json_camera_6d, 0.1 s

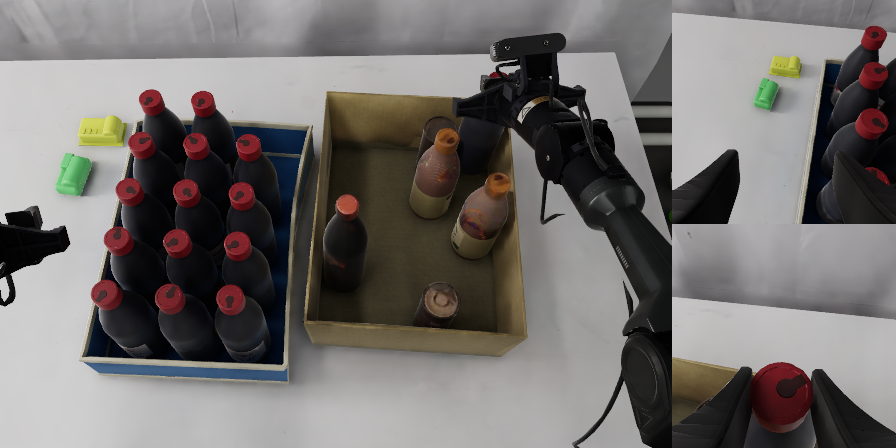R 221 -190 817, -12 -50 85, 99 -11 7, 31. L -347 -2 631, -13 -37 92, 99 -13 8, 54. Camera 865, 1 -46 -89
{"right": {"position": [0.221, -0.190, 0.817], "rotation": [-0.059, -0.856, -0.514, 0.991, -0.112, 0.073], "gripper": 0.031}, "left": {"position": [-0.347, -0.002, 0.631], "rotation": [-0.087, -0.920, -0.381, 0.988, -0.127, 0.083], "gripper": 0.054}}

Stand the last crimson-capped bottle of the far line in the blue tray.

{"right": {"position": [0.221, -0.194, 0.807], "rotation": [-0.067, -0.855, -0.515, 0.989, -0.124, 0.079], "gripper": 0.000}, "left": {"position": [-0.347, -0.003, 0.628], "rotation": [-0.081, -0.921, -0.382, 0.989, -0.122, 0.084], "gripper": 0.054}}
